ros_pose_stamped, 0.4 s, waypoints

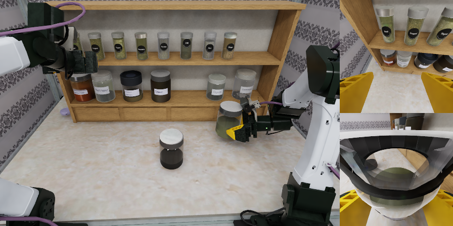R 334 -234 82, 29 92 -26, 95 -31 -4, 79. L 373 283 307, 87 9 -48, 9 -100 -1, 92. Camera -229 12 530, 82 -3 -57, -4 -100 0
right_pose: {position: {x: 0.3344, y: -0.2344, z: 0.0822}, orientation: {x: -0.647, y: -0.458, z: -0.484, w: 0.371}}
right_gripper: {position: 0.0787}
left_pose: {position: {x: 0.3731, y: 0.2830, z: 0.3067}, orientation: {x: -0.859, y: -0.038, z: -0.509, w: 0.029}}
left_gripper: {position: 0.0921}

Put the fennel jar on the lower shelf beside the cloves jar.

right_pose: {position: {x: 0.3568, y: -0.2261, z: 0.1060}, orientation: {x: -0.675, y: -0.406, z: -0.533, w: 0.310}}
right_gripper: {position: 0.0377}
left_pose: {position: {x: 0.3731, y: 0.2831, z: 0.3066}, orientation: {x: -0.860, y: -0.038, z: -0.508, w: 0.029}}
left_gripper: {position: 0.0930}
